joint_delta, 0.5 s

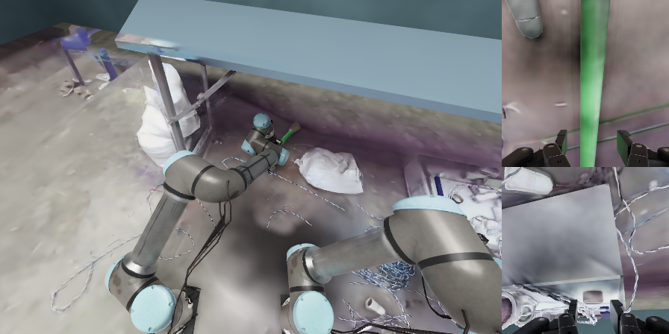R joints 1 -62 113 -181 -41 -41, 341 -874 174, 76 -41 -50, 48 87 1, 39. L joints 57 -36 58 -142 -91 1, 844 -162 92, 41 -29 -87, 57 82 0, 58. Camera -49 -37 979, 62 0 -78, 3 -100 2

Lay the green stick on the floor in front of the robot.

R474288622773462239501 L500544518439500500499
